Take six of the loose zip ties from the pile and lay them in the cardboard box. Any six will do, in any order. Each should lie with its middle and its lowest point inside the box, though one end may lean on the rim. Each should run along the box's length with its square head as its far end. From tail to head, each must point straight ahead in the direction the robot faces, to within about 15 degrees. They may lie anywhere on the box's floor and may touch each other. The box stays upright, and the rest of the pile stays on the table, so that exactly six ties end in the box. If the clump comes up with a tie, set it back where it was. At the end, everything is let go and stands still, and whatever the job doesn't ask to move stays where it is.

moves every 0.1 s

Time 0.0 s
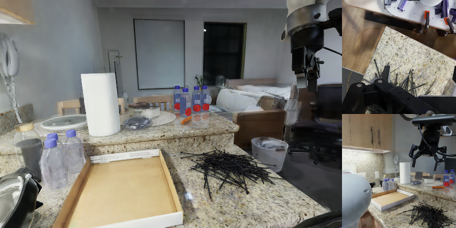C513 R591516373497596473422481441089e608446274

R497509508501507500460
R494517516501514500460
R488532529502531499460
R484544539503544499460
R484548542503555498460
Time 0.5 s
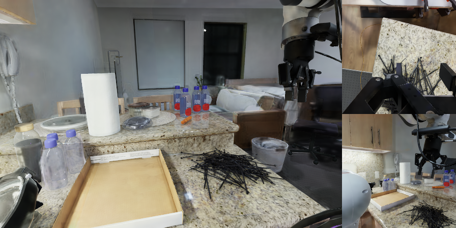C513 R587524382491597478407484466053e606444278

R485548542502559497460
R485544539502562496470
R485541537502562495479
R486539535501563495489
R486538533501563495500
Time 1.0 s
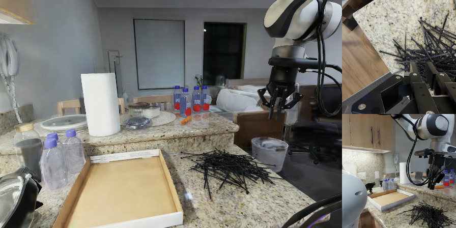C513 R582539395485598490406489533017e600442286

R487538533500563495500
R488538533499563495500
R487539534498563495500
R487540536497563496500
R486542538496562497500
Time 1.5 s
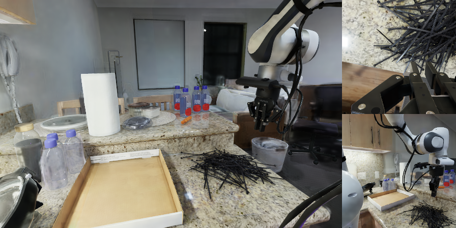C513 R577555408490599502465494593017e593442298

R486544540496561497500
R486543543495556498500
R486543545495551498500
R488538542496539499500
R489534539497529499500
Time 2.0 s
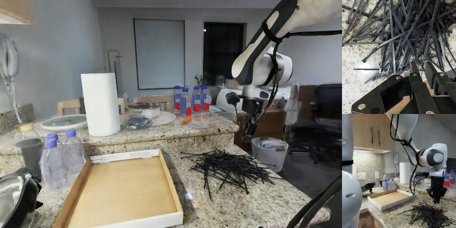C513 R572569420494600503524499597017e588444315

R492526532498517500500
R493519526499510500500
R495510518500505500500
R496504512500503501500
R496500508
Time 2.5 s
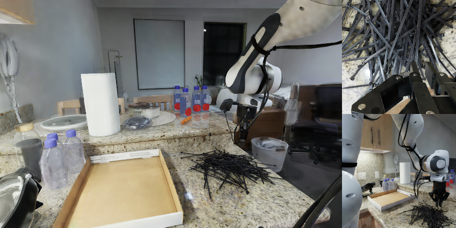C513 R570577427495600502536500593017e586448326

R497498506
R497498505
R497498504
R497499503
R498500502
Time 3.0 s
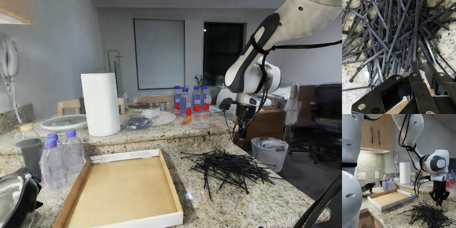C513 R569576428495600503537499593017e586448326

hold
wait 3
R500499498
R500499498
R500499498
R500499498
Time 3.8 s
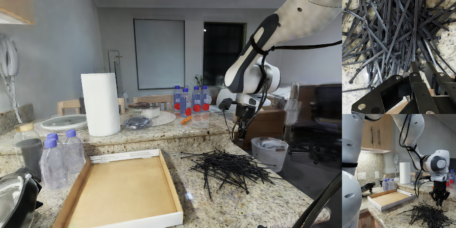C513 R569577429494600502538500592017e586448327

hold
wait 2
R499507499
R498515498
R498523498
R498528499500501500500
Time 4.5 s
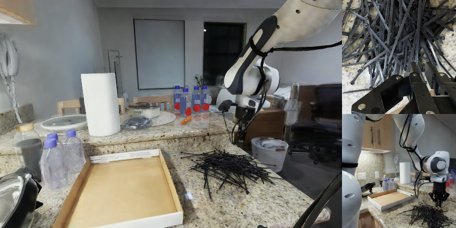C513 R569579428494600501538502592017e585449328

R498529500
R498522501
R498519502
R499515502503500500500
R499514502503500500500
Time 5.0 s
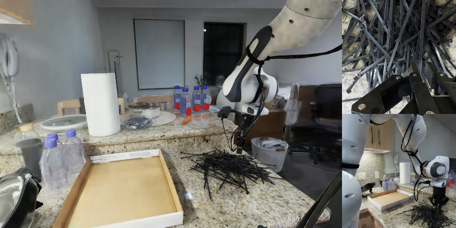C513 R568586428494600500539503592017e585451332

R499514502503500500500
R499513501
R499513501
R499513500
R499511500
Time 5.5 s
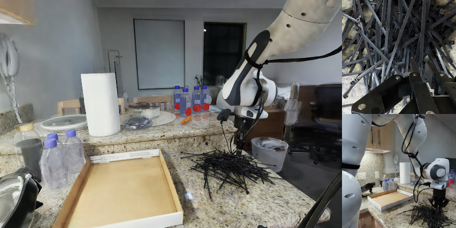C513 R568589428494600500540503592017e584452334

R499509500
R499507500
R500505500
R500504500
R500504500
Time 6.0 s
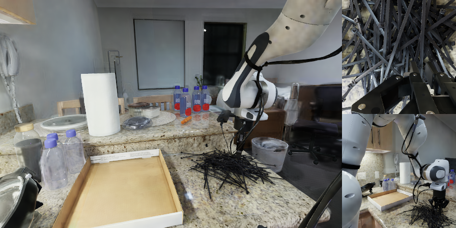C513 R568590428494600501540501592017e584452335

R499503499
hold
hold
hold
R502499500
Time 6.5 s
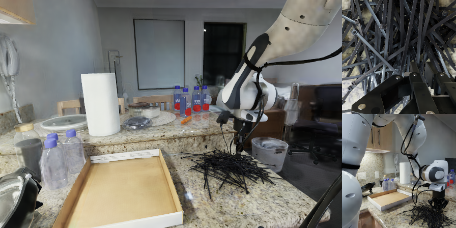C513 R568591428494600502539500592017e584452335

R502499500
hold
hold
hold
hold
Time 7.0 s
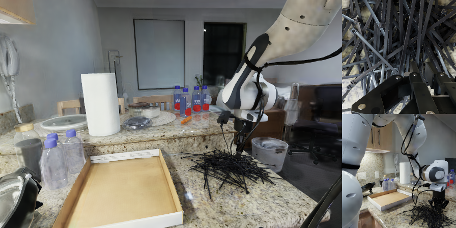C513 R568591428494600502539500592017e584452335

R500499500500500500483
R500499500500500500483
R500499500500500500486
R500499500500500500495
hold
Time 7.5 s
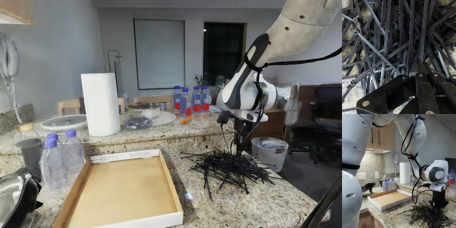C513 R568591428494600502539500592003e584452335

hold
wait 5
R500488500
R500477500
R498460498
R496447495
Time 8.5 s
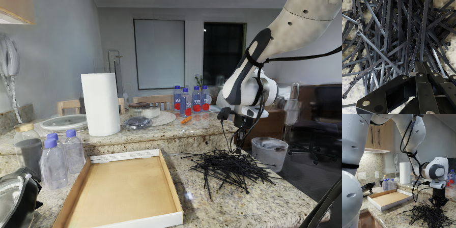C513 R568587429494600503539499592003e584451333

R491453492
R488465490
R488480488
R490491488498501498497
R494497489498502497497
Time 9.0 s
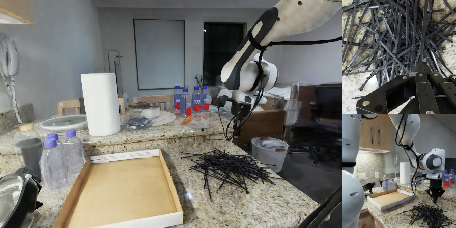C513 R562573427492600504538500593003e585447324

R496499490498502497497
R496499491498502497497
R496498491498501497497
R495498490499501497497
R496497491499501497497
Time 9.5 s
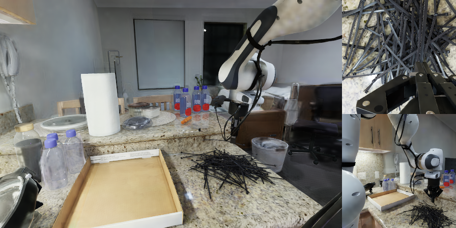C513 R560573425492600503538500593003e585447323

R498498492499502498497
R500499493499502498497
R502499494499502498497
R502500495499501498497
R502500495499501498497
R502500495499501498497
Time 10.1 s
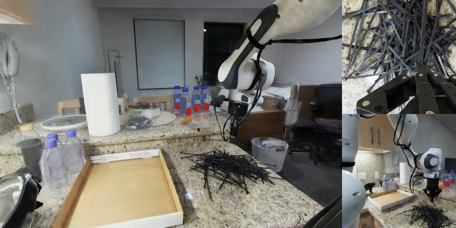C513 R559573424492600503538500593003e585446322

R502500496
R502499497
R502499499
R502499500
R502500500
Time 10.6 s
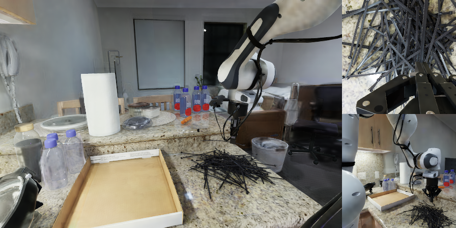C513 R559572423494600502539500592003e585446321

hold
hold
hold
hold
R487500498500496500497
R475500495500492500497
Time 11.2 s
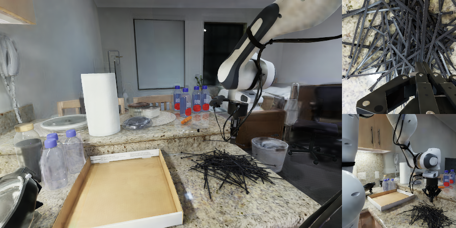C513 R558572422494600502538500593003e584446321

R452500489500480500497
R434500485500471501497
R421499483500460501497
R416499483500453502497
R415500486500447502497
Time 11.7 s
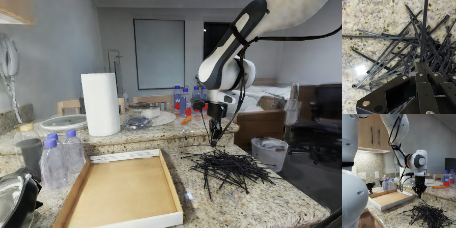C513 R533571414493600500497500600003e580446321

R415502488499443502497
R415504490499440502497
R414506491498438502497
R413507492498436502497
R411508492497436502497
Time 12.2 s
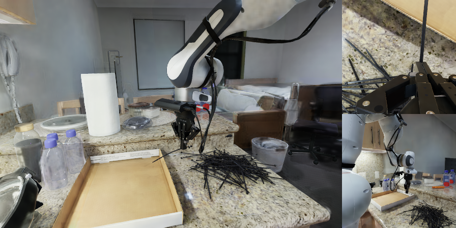C513 R503570406494600494429499570003e572450325

R410508492497437502497
R409509492496439501497
R408509492496442501497
R407510492496445501497
R406512492496451501497
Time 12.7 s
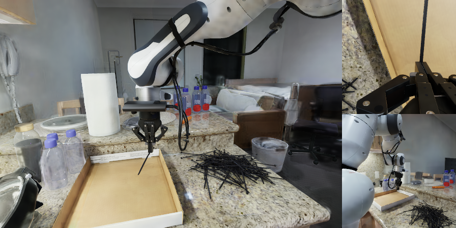C513 R472569398500599489400500504003e560460335

R405514491497456501497
R409527492497469500497
R412539492497480500497
R428554496498489500497
R442564499498493500497
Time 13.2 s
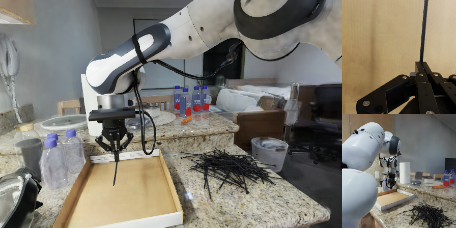C513 R445576392503599487404500472003e543478342

R460564503499496500497
R472559505
R480546505
R483536505
R485524504502498501497
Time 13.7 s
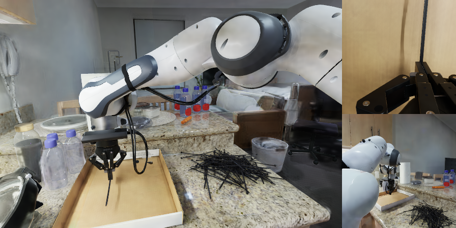C513 R439592392505599485404500472003e536492345

R486517504502497501497
R488513503502497501497
R489512503502497501497
R490512502502497501497
R491513502502497500497
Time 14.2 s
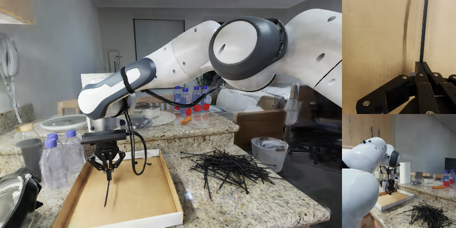C513 R437593392504599485404500471003e535494345

R492512501502498501497
R493509500
R496505501
hold
R500498501
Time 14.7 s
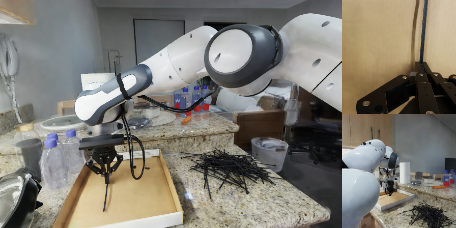C513 R435596393504599488405500469003e533496344

hold
R500499498
R501499498
R501499498
R501499498
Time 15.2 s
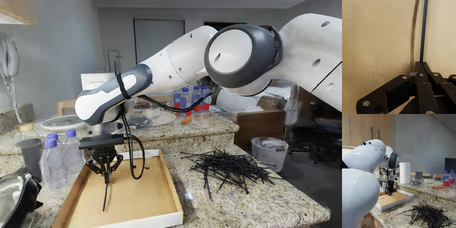C513 R435596393504599488405500470003e533496344

R502499499
R502499499
R502499499
R502499499
R502499499
R501499499
R501499499
R501499498
R501499498
R501499498500499499514
R501499499500499499514
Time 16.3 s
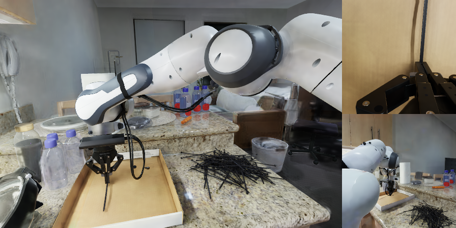C513 R435596393503599487405499470004e533496344

R501486499500500499513
R501474499
R511451501
R521434501
R545437506500497499500
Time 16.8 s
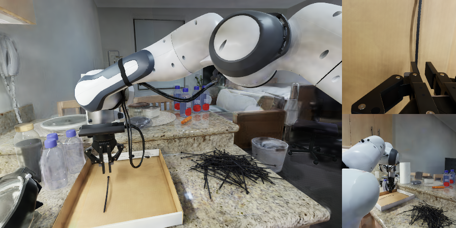C513 R436583394502599488405499470017e536489343

R566448509501495499500
R585470510502492499500
R593487510503490500500
R596498508504488501500
R595501506505487501500
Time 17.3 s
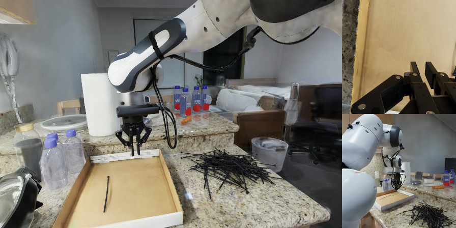C513 R464573402503600492409499459017e553467339

R594500505506486502500
R591497505506486503500
R590495507507485504500
R589494509507484504500
R588494511507484504500
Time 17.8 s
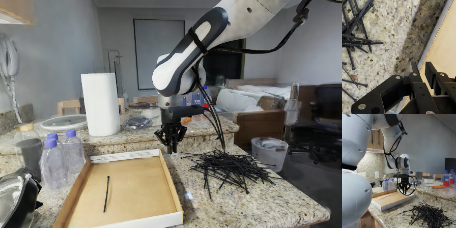C513 R495574407501600497416499445017e568454331

R586494512507484505500
R584494513507484505500
R582493514507484505500
R581493515507484505500
R579492516507485505500
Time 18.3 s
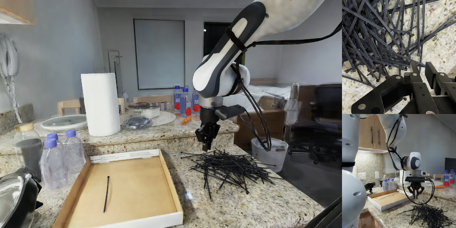C513 R533574413494600504429499429017e580446320

R577495517506486505500
R576497518506487505500
R568501518505489504500
R560504518505490503500
R547507517504493502500
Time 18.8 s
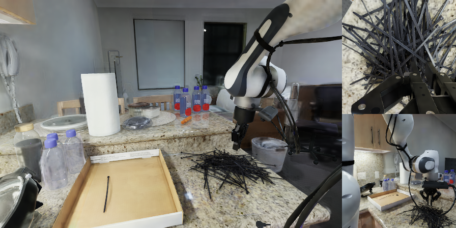C513 R560576417489599507438499421017e586444316

R537508516503495501500
R525507516502496500500
R517507516502497500500
R507504516
R501503515
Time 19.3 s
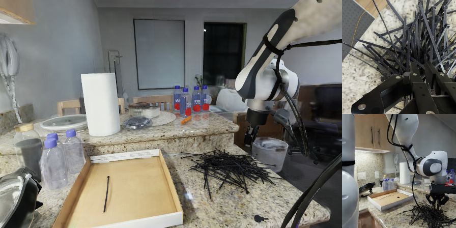C513 R573579418488599508441499419017e588445318

R498501514
R497500514
R497499514
R497499514
R497499513
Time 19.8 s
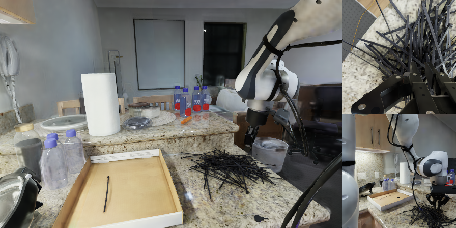C513 R573579419488599509442500419017e588445318

R497499511
R497500508
R498500504
R498500501
R498500499
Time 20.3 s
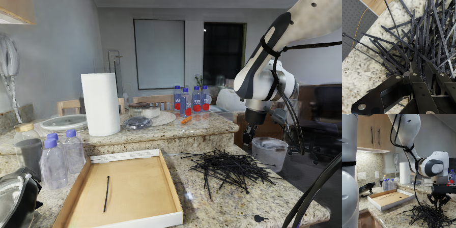C513 R573579422488599510442501418017e588445320

R498499498
R499499498
R499499498
R499499498
R499499498
R499499498
R500499498
R500499498
R501499498
R501499498
R501499498
R501499498
R501499498
R505504495
R510508492
R517515488
R521520487
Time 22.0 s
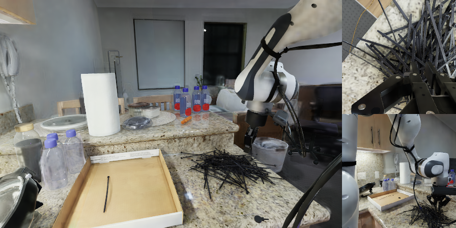C513 R574581419487599508442499419017e588446321

R519517491
R516519495
R513520498503500498500
R512521500503500498500
R510518501
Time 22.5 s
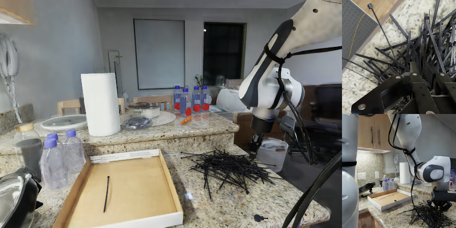C513 R578586416488599508441499419017e588446322

R508517503
R506515505
R505515505
R504516505
R504513505
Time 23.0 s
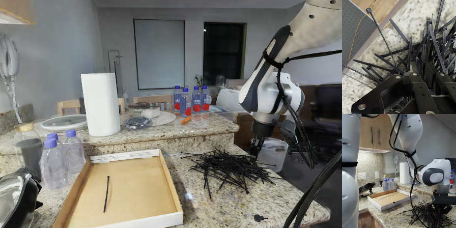C513 R578590416488599508441499419017e588447324

R503514505
R502514506
R502512506
R501510506
R501507506
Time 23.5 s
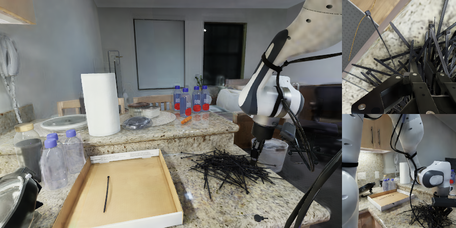C513 R579592416488599508441499419017e588448326

R500506506
R500505506
R500505506
R500505505
R501504503
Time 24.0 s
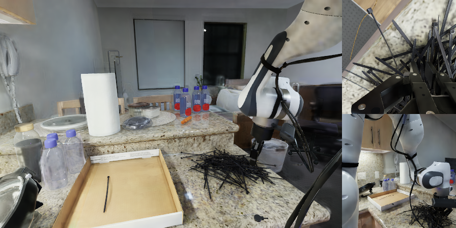C513 R579593417489599510442501419017e588448327

R501503502
R501501502
R501499502
R501498501
hold
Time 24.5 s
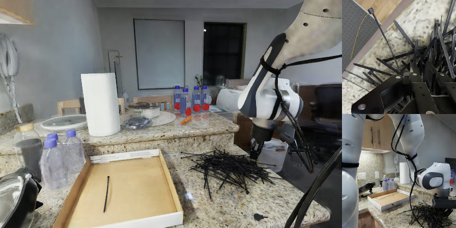C513 R579594417489599510442502419017e588448328

hold
hold
hold
R499499499499500500483
R500500499499500500483
R500500499499500500486
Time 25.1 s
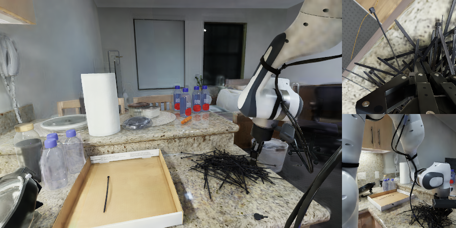C513 R579594418489599510442502419004e588448328

R500500499499500500495
hold
hold
hold
hold
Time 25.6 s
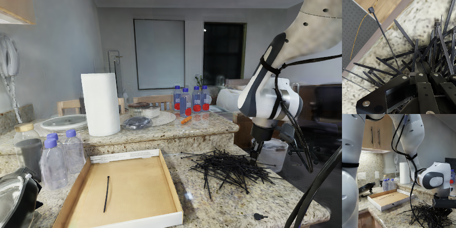C513 R579594417488599510442501419004e588448328

hold
hold
hold
R501489500
R501478500
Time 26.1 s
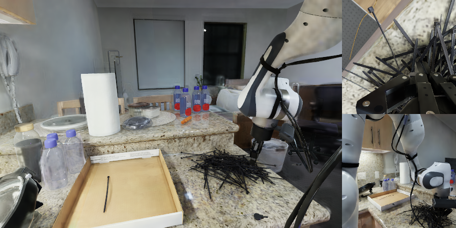C513 R579593417488599509442501419004e588448327

R501460500
R501445498
R488444491
R476448485
R464465479
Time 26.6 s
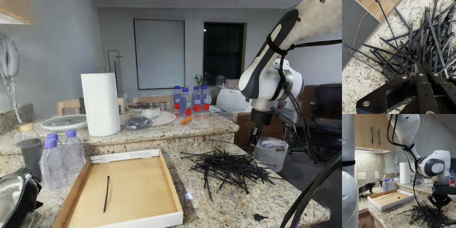C513 R576577418488599509442500418004e589444317

R458480476
R461492475
R468498477
R476499481
R481498484
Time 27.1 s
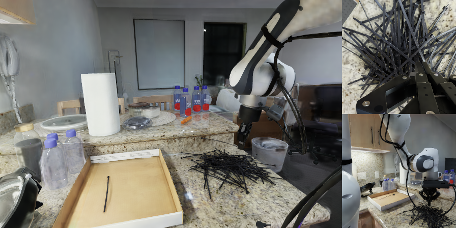C513 R563574412488599508442500418004e587443310

R485497487
R488497488
R489497489
R490498489
R489498489
